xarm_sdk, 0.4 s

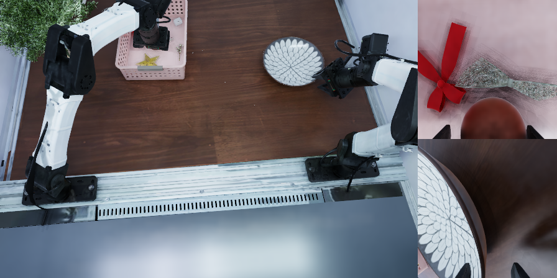R 275 -385 42, 47 40 -79, -61 -50 -62, 34. L 476 132 28, 36 5 -93, -14 -99 -10, 65. Camera -231 -8 843, 39 -2 -92, -8 -100 -1
right.set_servo_cartesian([275.1, -384.7, 42.3, -142.0, 0.4, -49.9])
right.set_gripper_position(310)
left.set_servo_cartesian([475.6, 132.0, 28.4, -173.7, -20.4, -10.2])
left.set_gripper_position(589)

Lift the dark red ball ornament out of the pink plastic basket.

right.set_servo_cartesian([265.7, -388.4, 62.6, -140.6, 1.1, -49.1])
right.set_gripper_position(308)
left.set_servo_cartesian([485.9, 126.6, 34.1, -174.9, -22.4, -10.2])
